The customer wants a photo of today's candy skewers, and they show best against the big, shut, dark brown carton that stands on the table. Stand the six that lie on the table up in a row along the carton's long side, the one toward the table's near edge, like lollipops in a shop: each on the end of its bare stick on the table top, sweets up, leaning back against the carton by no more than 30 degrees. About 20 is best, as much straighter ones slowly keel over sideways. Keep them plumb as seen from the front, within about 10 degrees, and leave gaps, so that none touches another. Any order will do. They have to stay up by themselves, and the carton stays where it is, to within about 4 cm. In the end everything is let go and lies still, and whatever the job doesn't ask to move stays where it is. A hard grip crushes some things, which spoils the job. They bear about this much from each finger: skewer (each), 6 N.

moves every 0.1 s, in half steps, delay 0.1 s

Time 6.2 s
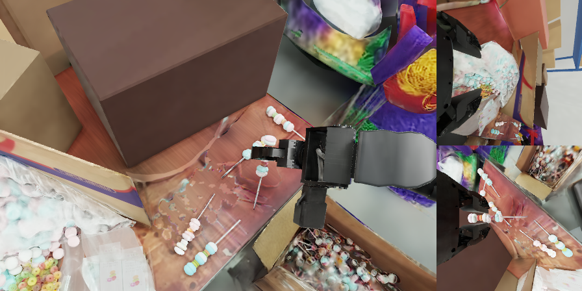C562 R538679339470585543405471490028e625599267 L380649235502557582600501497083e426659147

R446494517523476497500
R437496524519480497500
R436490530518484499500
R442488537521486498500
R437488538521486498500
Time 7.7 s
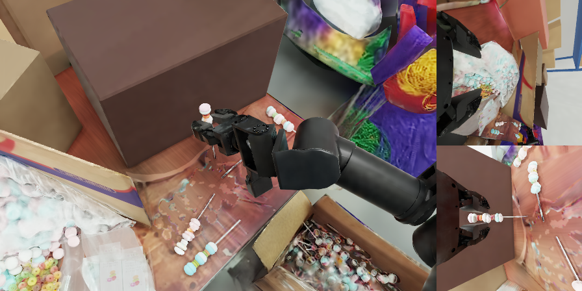C562 R503681363456563564416497446028e604637283 L380649235502557582600501497083e426659147

R493510516
R491510511503500499500
R492508512
R491508509503498499500
R495506511
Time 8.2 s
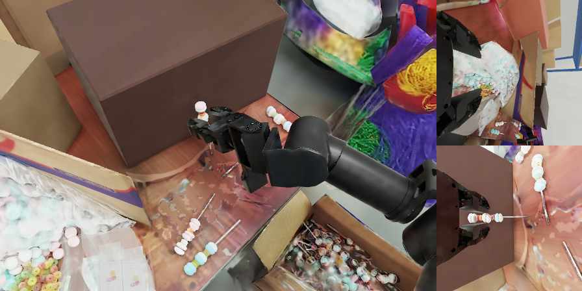C562 R501684367456562565416499445028e601638284 L380649235502557582600501497083e426659147

R495506506
R495508506
R497506503
R500504500
hold
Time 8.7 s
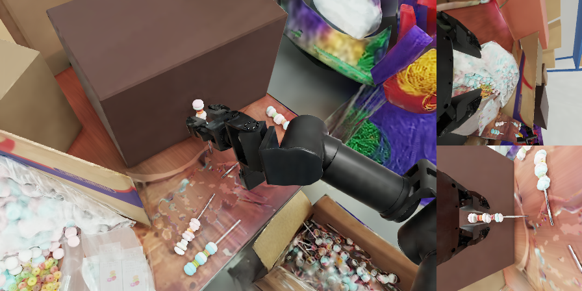C562 R500684369456561566417499445028e599639285 L380649235502557582600501497083e426659147

hold
hold
R500502500500500500507
R500502500500500500507
R500502500500500500506
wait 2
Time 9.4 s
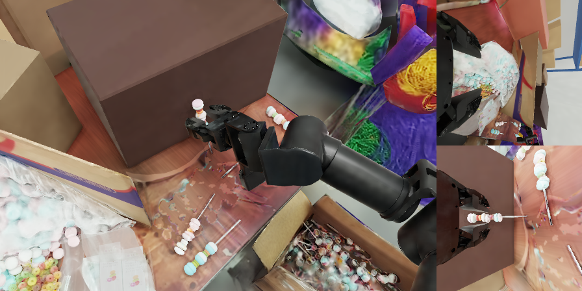C562 R500685368456561565417499445034e600639285 L380649235502557582600501497083e426659147

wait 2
R507498490500500500506
R516500479500500500506
R527498464491508500505
R531498455481516503500
R524494460477520503500
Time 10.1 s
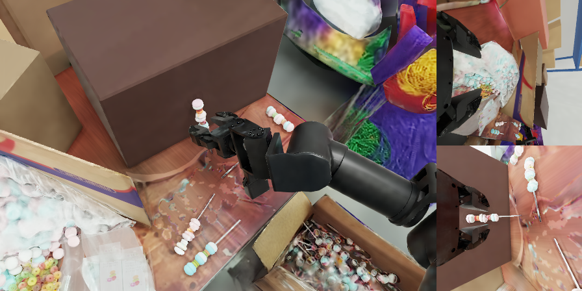C562 R503686362458565564415496448040e603638283 L380649235502557582600501497083e426659147

R521496468475522502500
R513494462472524503500
R508494453472524505500
R503494449472524505500
R505498445472524503500
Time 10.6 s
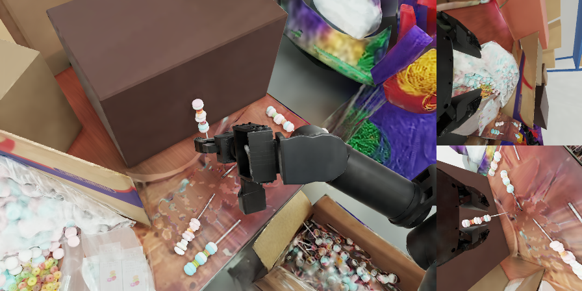C562 R508686351470580552406483471040e603639282 L380649235502557582600501497083e426659147

R503500444472522505500
R504502443470524504500
R505508445471524502500
R501512444472522505500
R504516443472524505500
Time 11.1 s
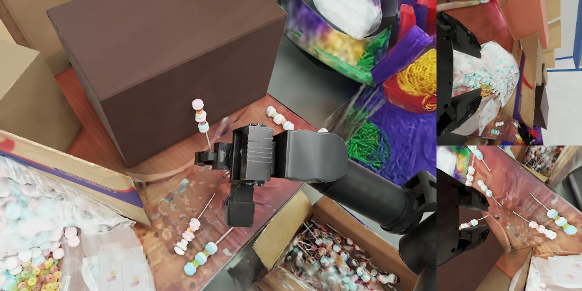C562 R510687336477591534403476499040e601643281 L380649235502557582600501497083e426659147

R505518441471524502500
R503518440470524504500
R502518442470524504500
R505520441470524504500e510498493
R505518441470524504500e515490496
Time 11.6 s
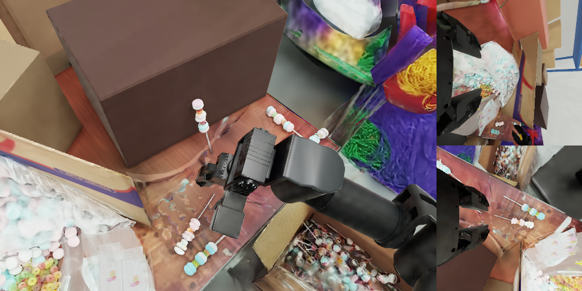C562 R511693321479597513407477528040e600648277 L380649235502557582600501497083e426659147

R510520443471524500500
R507522440471524502500
R505518441471522502500
R504514451475518502500e516486498
R501510463481514503500e520476505
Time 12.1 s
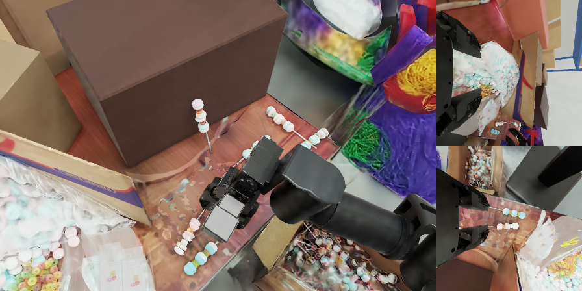C562 R512698306477597491417486553040e603649274 L380649235502557582600501497083e426659147

R507508475485512500500
R501506474486510502500
R500506480488510501500
R500504485491508500500e508484506
R498502484490508502500e509480509
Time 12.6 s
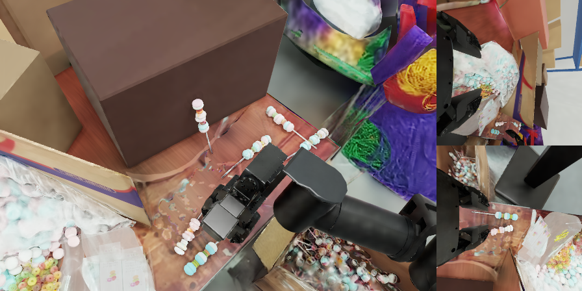C562 R512700299474595481423492563040e605647273 L380649235502557582600501497083e426659147

R504500491494504499500
R503502488489508500500
R502502486482516501500
R500502491484512502500
R498500499493504501500e504490506
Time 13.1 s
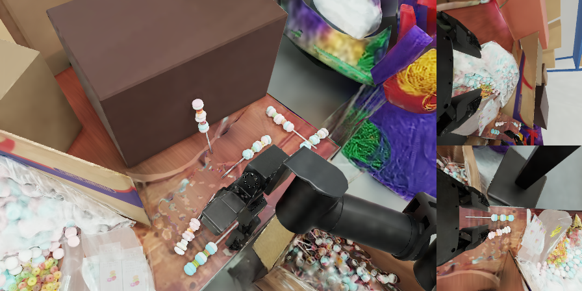C562 R513701296472592473429499571040e606645274 L380649235502557582600501497083e426659147

Re505486509
R504500502
hold
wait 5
R493504492
R485510485
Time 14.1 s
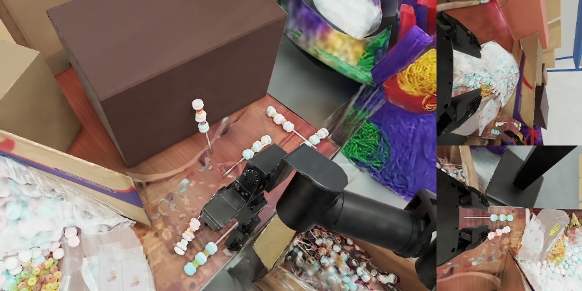C562 R512701296471591471430500571040e606644275 L380649235502557582600501497083e426659147

R471522472502500501500
R464530464
R462534457
R465536460
R475534469e482516501
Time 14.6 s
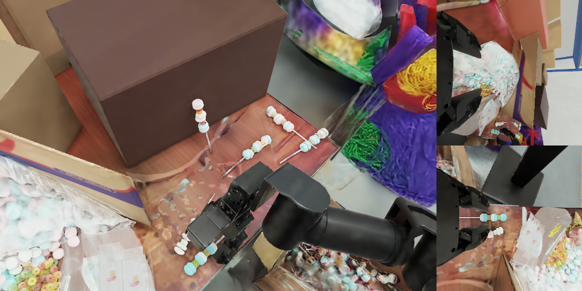C562 R505707289471592473430499572040e602649274 L380649235502557582600501497083e426659147

R480530476e487510501
R492520490498502499490
R495514496500502500490
R497508501500500500486
R499504497500500500490
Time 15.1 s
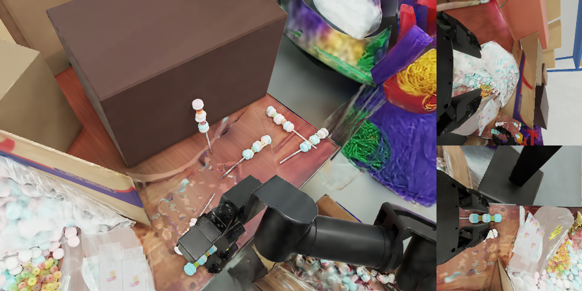C562 R502712285471592472431500572032e600652274 L380649235502557582600501497083e426659147

R496502498500500500494
hold
hold
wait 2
R498490499499502502500
R499478502500504504500
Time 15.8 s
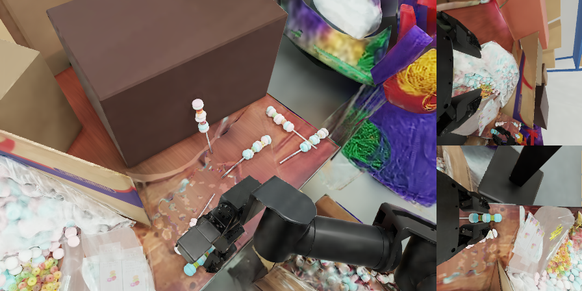C562 R502713285471592472431500572026e600652273 L380649235502557582600501497083e426659147

R494458513502514514500
R491444525504522521500
R489450534503526523500
R485462544505528524500
R485472548505528524500
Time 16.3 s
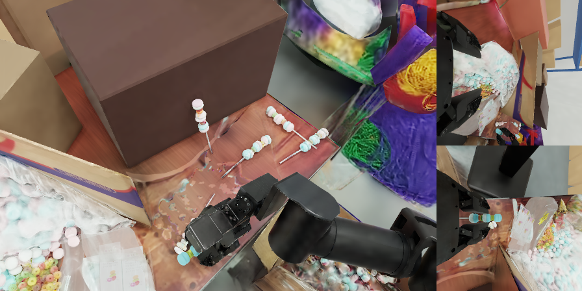C562 R498702291450584481447487584026e606651268 L380649235502557582600501497083e426659147

R484474545503528523500
R483472547502528525500
R481470546504528526500
R483472547504528526500
R482472545502526525500
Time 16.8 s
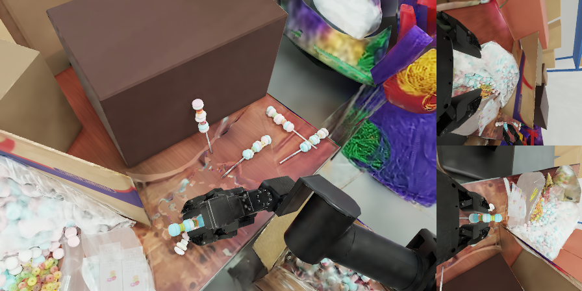C562 R493695302431572497471476593026e608654259 L380649235502557582600501497083e426659147

R483472547502528525500
R483472547504528526500
R484474545502528525500
R484474545502528525500
R483474547504528526500
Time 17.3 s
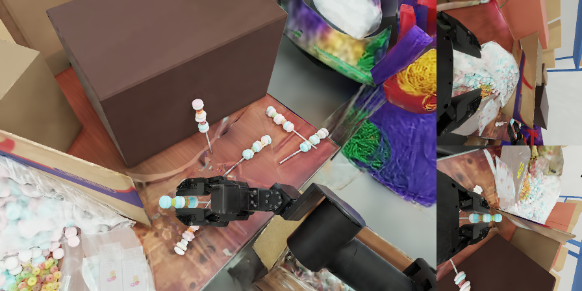C562 R488688314418554518501471596026e604662247 L380649235502557582600501497083e426659147

R484474545501528527500
R486476546502526525500
R486476546502526525500
R485478548502528525500
R484480545502528525500
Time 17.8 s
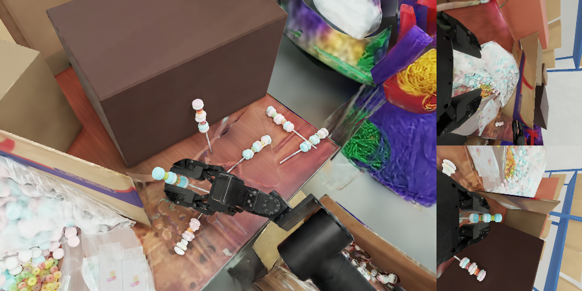C562 R483681326415533540532472591026e593670237 L380649235502557582600501497083e426659147

R482480545502526525500
R481484542502526525500
R482486545502528525500
R480490544502526525500e464512497
R479502543502526525500e474508510
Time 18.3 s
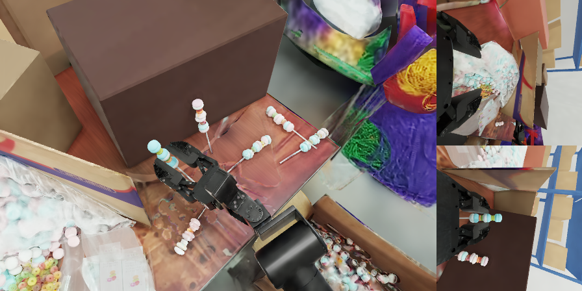C562 R479675339423512562560482578026e580676230 L380649235502557582600501497083e426659147

R481514538503524523500
R483518519501514513500
R488518517500512511500e493502516
R490510522502516516500e496502524
R488518517503514512500
